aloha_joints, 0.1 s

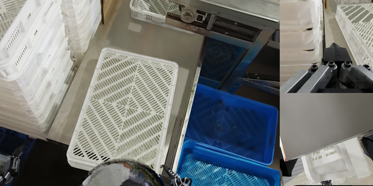R joints -79 62 -3 51 105 -32 -69, 266 -167 32, 78 63 3, -23 34 -91, 88. L joints 116 -55 -53 -108 -34 -13 28, 334 359 216, 88 -36 -31, -38 -93 0, 0. Camera 1 4 1324, 44 -7 -89, -4 -100 6
[2.017, -0.955, -0.928, -1.882, -0.593, -0.226, 0.482, 0.00, -1.382, 1.083, -0.051, 0.882, 1.829, -0.550, -1.207, 0.90]

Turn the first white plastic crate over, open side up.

[2.017, -0.955, -0.928, -1.882, -0.593, -0.226, 0.482, 0.00, -1.450, 1.037, -0.019, 1.030, 1.875, -0.531, -1.125, 0.90]
